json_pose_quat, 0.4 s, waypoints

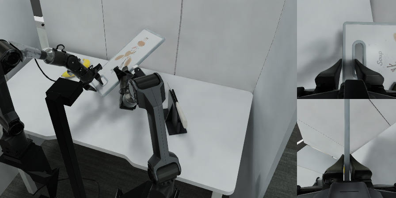R 410 9 195, 90 42 -6, 20 -54 -82, 11. L 356 129 117, 44 -27 -85, 70 -49 52, 36. Camera -589 -472 1029, 69 26 -67, 35 -94 0
{"right": {"position": [0.410, 0.009, 0.195], "rotation": [0.442, -0.703, 0.190, -0.523], "gripper": 0.011}, "left": {"position": [0.356, 0.129, 0.117], "rotation": [0.231, 0.851, 0.451, 0.139], "gripper": 0.036}}

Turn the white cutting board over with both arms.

{"right": {"position": [0.415, -0.021, 0.255], "rotation": [0.388, -0.694, 0.015, -0.606], "gripper": 0.000}, "left": {"position": [0.376, 0.062, 0.130], "rotation": [0.384, 0.771, 0.469, 0.194], "gripper": 0.000}}
